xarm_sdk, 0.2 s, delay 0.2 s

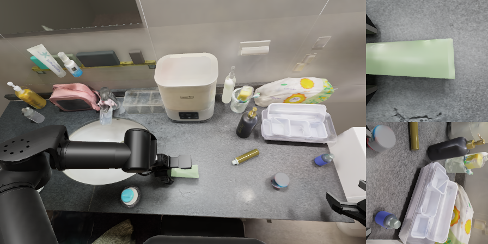R 252 -435 162, 75 28 -60, 36 -93 1, 107. L 303 140 17, 1 -16 -99, -100 -8 0, 68. Camera 153 3 792, 46 11 -88, 6 -99 -10
right.set_servo_cartesian([252.5, -435.4, 162.3, 179.1, -53.3, 21.6])
right.set_gripper_position(850)
left.set_servo_cartesian([302.7, 139.9, 17.2, 180.0, -9.4, -85.6])
left.set_gripper_position(544)

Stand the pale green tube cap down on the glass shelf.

left.set_servo_cartesian([303.3, 139.5, 17.2, 180.1, -9.4, -85.6])
left.set_gripper_position(519)
